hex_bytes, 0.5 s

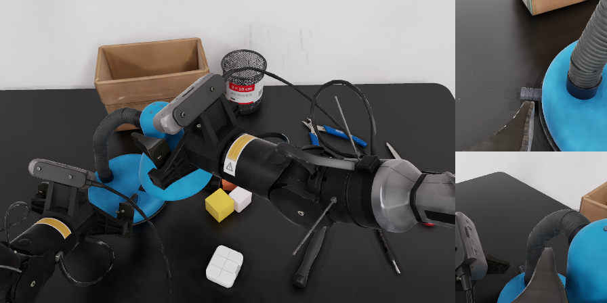R -88 364 334, -76 25 59, 61 -2 79, 60. L -202 526 331, 18 53 83, 97 6 -25, 100. Camera 565, 0 78 62, 100 0 0

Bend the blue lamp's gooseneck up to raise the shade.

845769ABC80B46773299B80C7F280780A8017F3000
